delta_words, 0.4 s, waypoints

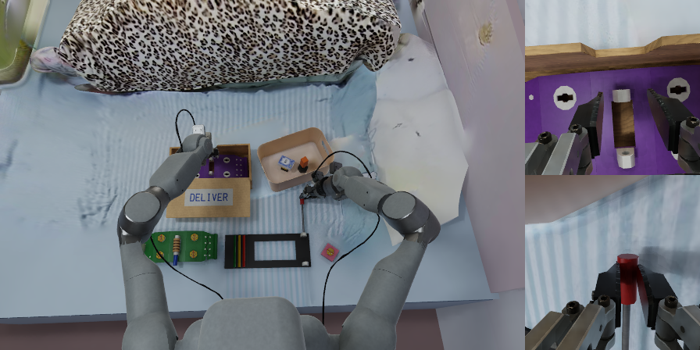R 150 1390 511, -42 90 8, 91 42 1, 17. L -230 1336 676, 0 94 34, 100 -1 5, 36. Camera 1418, -1 91 40, 100 1 0

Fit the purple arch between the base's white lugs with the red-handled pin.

R right 0 close 17 L left 1 down 29 away 1 tipaway 0 close 1
